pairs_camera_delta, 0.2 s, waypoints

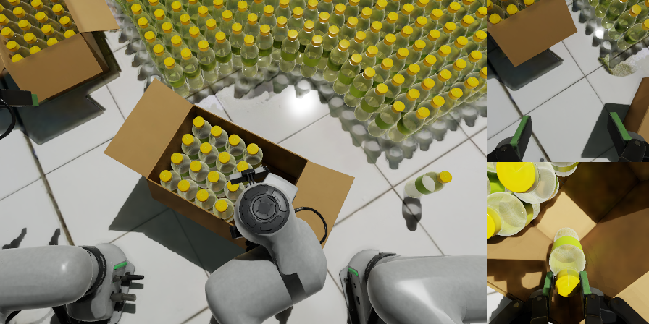R 41 157 741, 4 28 96, 96 -27 4, 35. L -470 -125 630, 6 -17 98, 100 -3 -6, 90. Camera 925, -3 -28 -96

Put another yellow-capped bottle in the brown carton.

R: position x=+1 y=-4 z=-20 rotation rx=-0.6 ry=+0.1 rz=+0.0 grip=+10
